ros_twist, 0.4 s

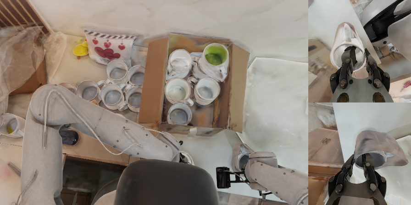R 220 -313 85, -2 -12 -99, 98 20 -4, 20. L 185 -58 98, -16 -27 -95, -87 50 0, 20. Camera 180 18 1228, 20 3 -98, 17 -99 0

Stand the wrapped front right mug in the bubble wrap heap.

right_twist: {linear: {x: 0.000, y: 0.000, z: 0.000}, angular: {x: 0.00, y: 0.00, z: 0.00}}
right_gripper: {position: 0.000}
left_twist: {linear: {x: 0.000, y: 0.000, z: -0.025}, angular: {x: 0.00, y: 0.00, z: 0.00}}
left_gripper: {position: 0.000}
